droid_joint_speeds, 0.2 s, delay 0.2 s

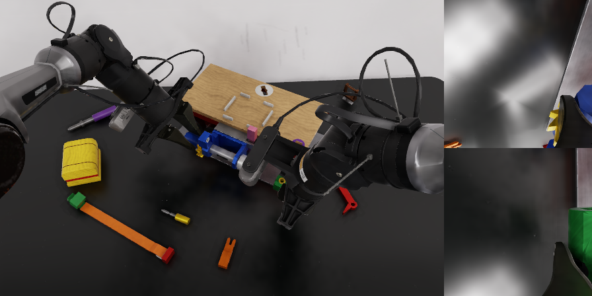R joints 39 101 -60 -17 32 -6, 328 -85 61, 36 8 -93, 81 -53 27, 28. L joints -14 131 -105 -36 69 -52, 436 86 68, -5 -55 -83, 82 -49 27, 21. Camera 14 19 567, 62 2 -78, -1 -100 -3

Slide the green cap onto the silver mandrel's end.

[0.01, 0.08, -0.12, 0.01, 0.03, -0.01, 1.00, 0.00, 0.00, 0.01, 0.00, -0.01, 0.01, 1.00]
